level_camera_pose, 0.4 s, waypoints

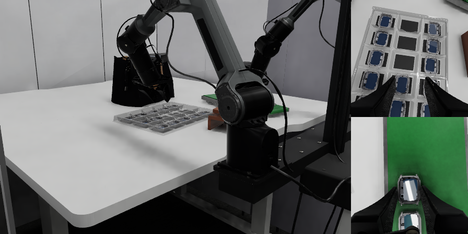R 259 254 1177, -20 91 37, 88 -1 48, 37. L -47 217 1032, 36 84 40, 82 -8 -56, 45. Camera 302, 0 27 96, 100 0 0
R565564544480591537588499548037 L488554508536584540582492444045

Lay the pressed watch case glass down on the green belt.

R564564544479591537587499550031 L483564508532586540577501436045
